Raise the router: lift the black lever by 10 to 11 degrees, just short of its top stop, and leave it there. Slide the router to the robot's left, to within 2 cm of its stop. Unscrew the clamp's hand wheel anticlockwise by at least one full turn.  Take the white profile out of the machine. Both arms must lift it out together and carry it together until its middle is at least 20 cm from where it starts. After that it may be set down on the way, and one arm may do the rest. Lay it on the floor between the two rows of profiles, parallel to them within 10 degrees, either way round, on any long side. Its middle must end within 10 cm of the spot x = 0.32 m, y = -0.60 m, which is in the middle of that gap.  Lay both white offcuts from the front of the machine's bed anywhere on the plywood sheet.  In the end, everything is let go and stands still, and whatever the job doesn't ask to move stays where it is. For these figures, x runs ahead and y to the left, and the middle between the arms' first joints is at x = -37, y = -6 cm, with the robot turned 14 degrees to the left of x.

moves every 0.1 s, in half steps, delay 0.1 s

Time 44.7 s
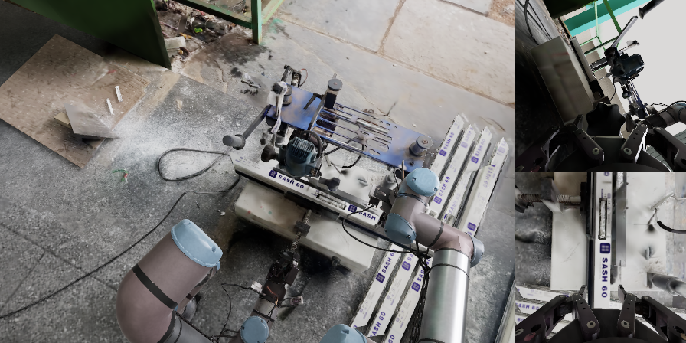C564 R603765335500600500544500590066 L528776310545502590540410482087

hold
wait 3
L500500500522500545500
L498500501544500590500
L498500501564502631500
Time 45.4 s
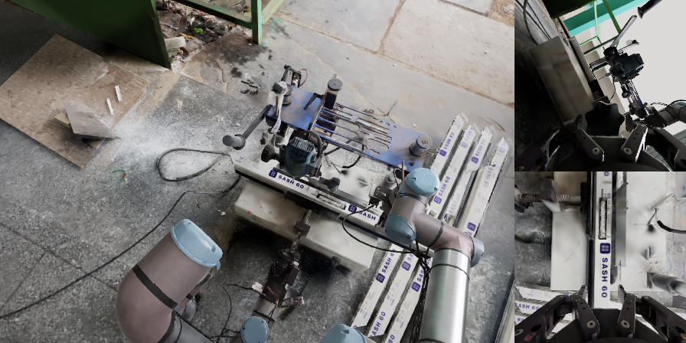C564 R603765335500600500544500590066 L528776309545502590544412480087

L498500501578502660500
L496500502585502674500
L496500502590502683500
L496500502594502690500
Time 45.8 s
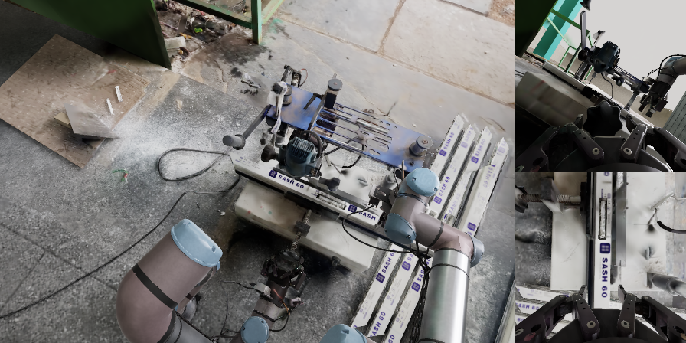C564 R603765335500600500544500590066 L528776310544502590584465459087

L496500502598502699500
L496498502601502709500
L498498501605502716500
L498502501609502723500
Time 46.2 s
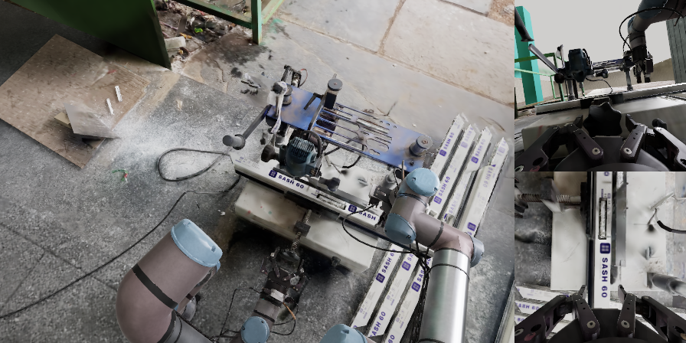C564 R603765335500600500544500590066 L528776310544502590587526458087

L500504500614502732500
L500506500597502696500
L500508500577502659500
L502508499550502600500
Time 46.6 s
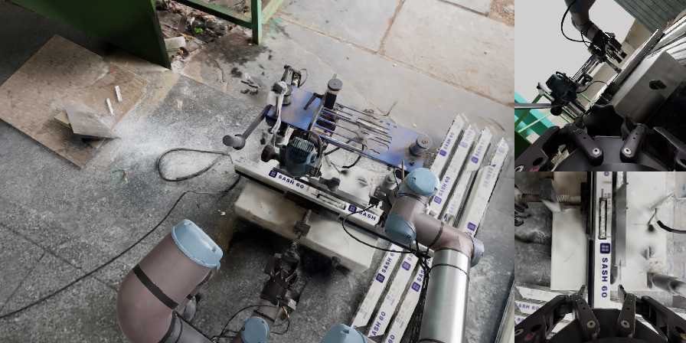C564 R603765335500600500544500590066 L528776310543501590544587478087

L502508499522500545500
L502506499488500477500
L504504500464498424500
L506502499446498391500
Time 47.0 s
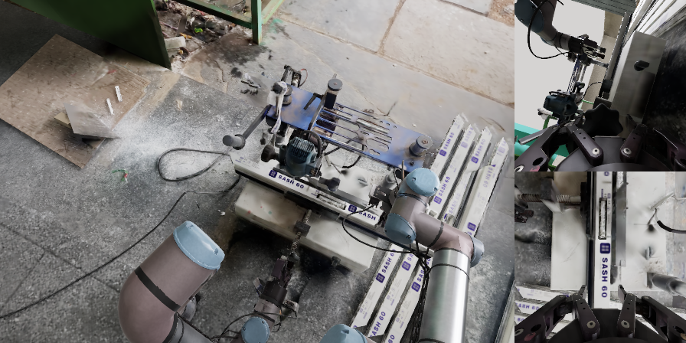C564 R603765335500600500544500590066 L528777309543501590528595486087

L506500499437498370500
L505498497432498362500
L507498496429498356500
L505496497430498354500
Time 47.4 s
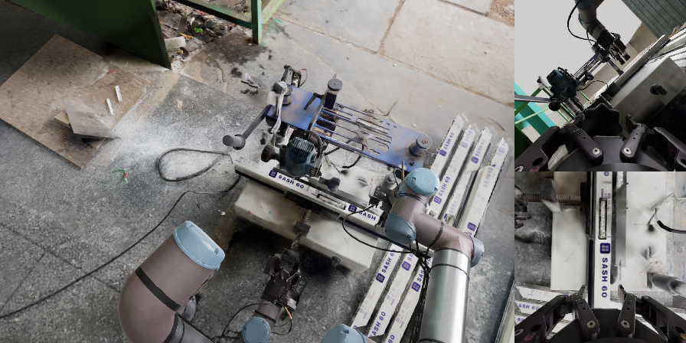C564 R603765335500600500544500590066 L529776309543502590573558464088

L505494497430498354500
L505492497429500352500
L504492498429500352500
L502492499427500353500
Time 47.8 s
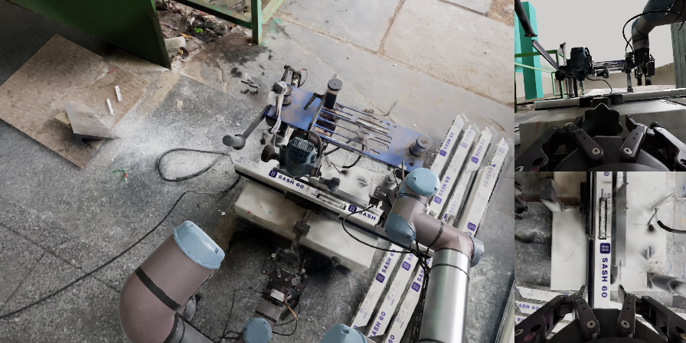C564 R603765335500600500544500590066 L529776309543502590590502457087

L500492500427500353500
L499494498427500353500
L497496499427500353500
L496502500446500388500
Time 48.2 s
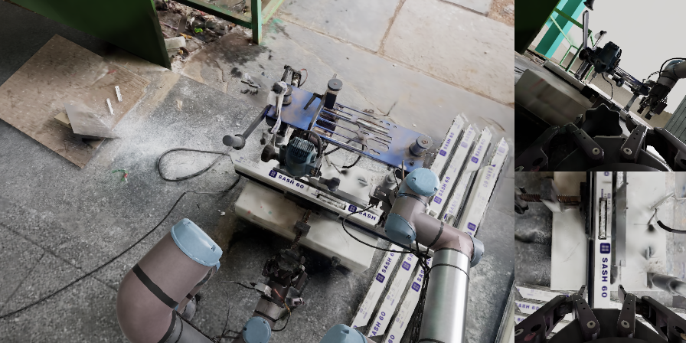C564 R603765335500600500544500590066 L529775310544502590567432469088

L496508500464500424500
L496508500479500457500
L497508499489500479500
L497506499495500491500
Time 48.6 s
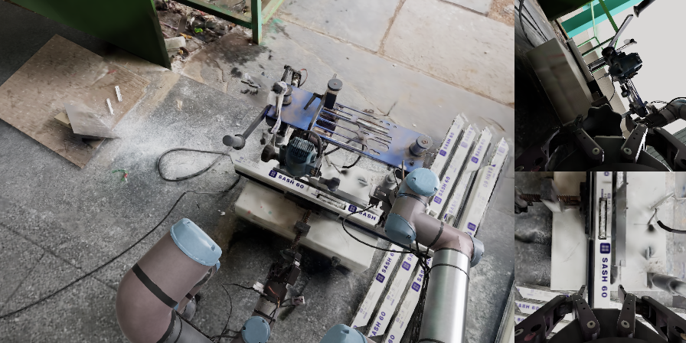C564 R603765335500600500544500590066 L528775310544502590543412481087

L499504498
hold
hold
hold
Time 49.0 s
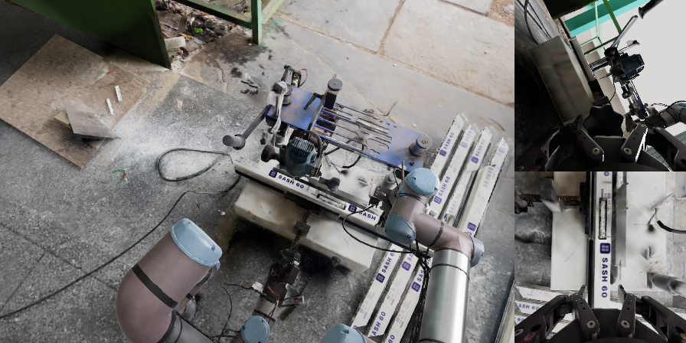C564 R603765335500600500544500590066 L528776310544502590540410482087

L499500498518502538500
L497500499536502576500
L497500499554502612500
L498500501566502635500
L498498501573502647500
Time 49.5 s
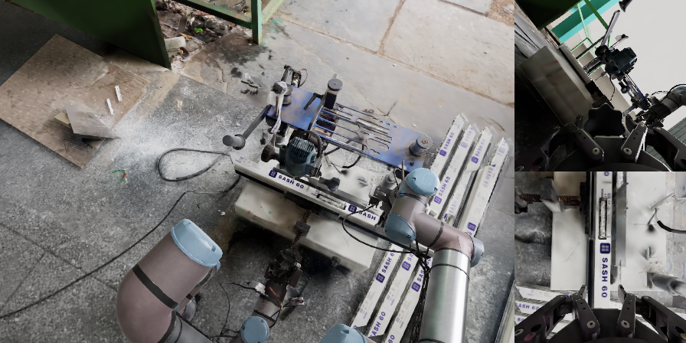C564 R603765335500600500544500590066 L528776310544502590566431469087

L498498501576502652500
L498498501577502656500
L498498501577502659500
L498496501577502659500
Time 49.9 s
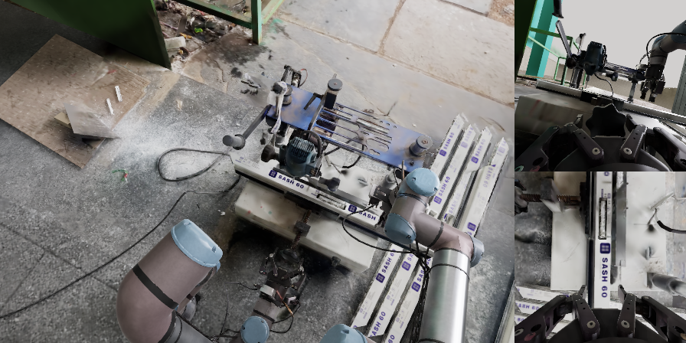C564 R603765335500600500544500590066 L528776310544502590589486457087

L498494501578502660500
L496492502560502624500
L493492504543502588500
L495492503527500554500
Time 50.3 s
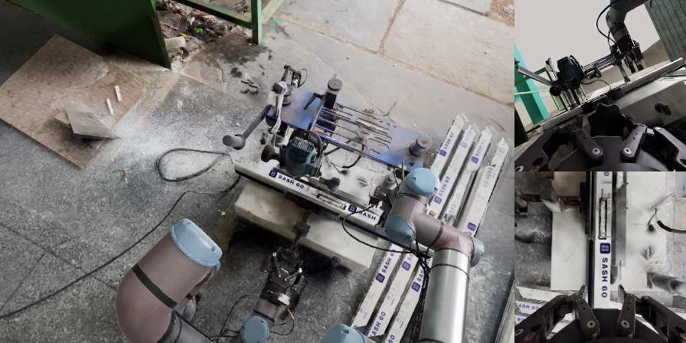C564 R603765335500600500544500590066 L527776310543502590578550462087

L495494503513500529500
L496496502497500495500
L498498501484500466500
L498502501466500429500
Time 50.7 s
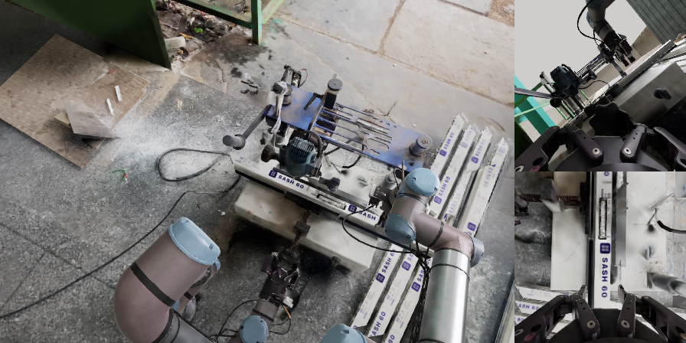C564 R603765335500600500544500590066 L527775310543502590569564466087

L498504501451498401500
L498506501443498381500
L498506501437498370500
L500508500434498365500
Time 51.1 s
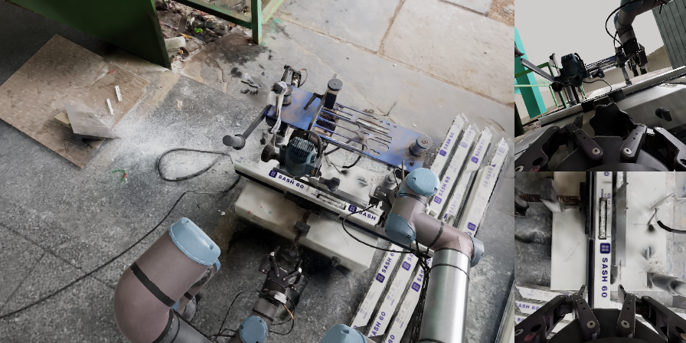C564 R603765335500600500544500590066 L527776310544502590588521457087

L501506502432498362500
L503506501432498362500
L504504500431498360500
L504504500431498360500
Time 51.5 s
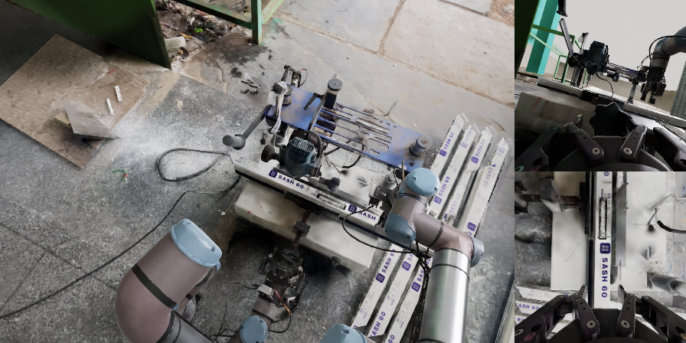C564 R603765335500600500544500590066 L527776310544502590584466459087

L506502499431498360500
L506496499446498393500
L506492499463498427500
L504492500480498459500
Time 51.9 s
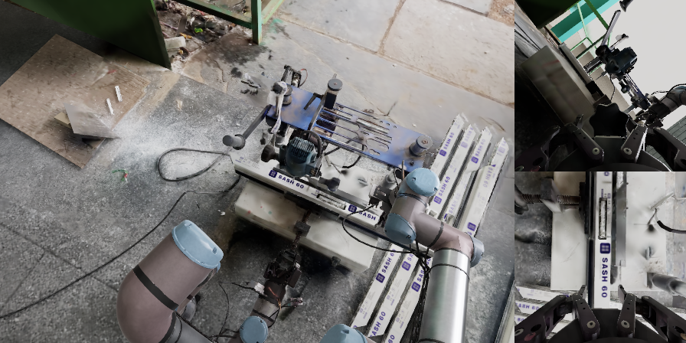C564 R603765335500600500544500590066 L528777309545502589552418475087

L503494501489498479500
L501494502495498491500
L501496502
L500496504
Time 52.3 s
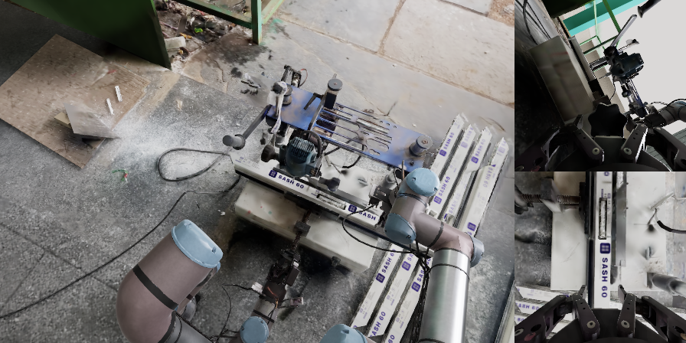C564 R603765335500600500544500590066 L528776309545502589541411481087

L500498504
hold
hold
hold
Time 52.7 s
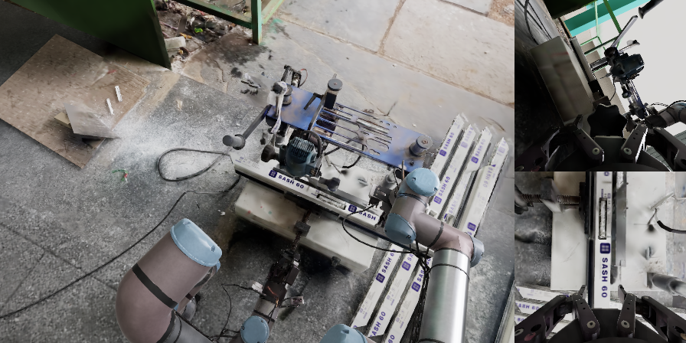C564 R603765335500600500544500590066 L528776310544502590540410482087

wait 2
L499500498520502541500
L499500498541502585500
L499502498560502624500
L497502499575502651500
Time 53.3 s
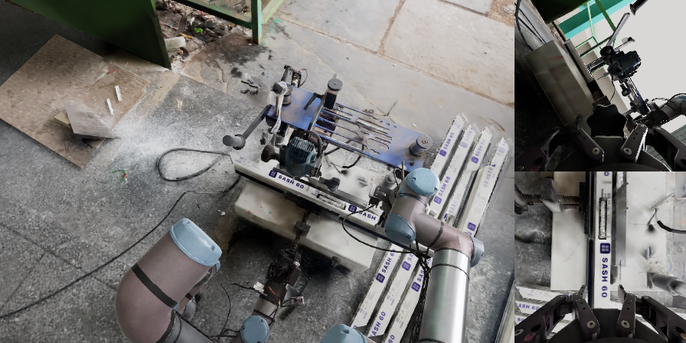C564 R603765335500600500544500590066 L528776310544502590558423473087

L497502499580502666500
L497500499584502673500
L497500499587502678500
L497500499590502683500
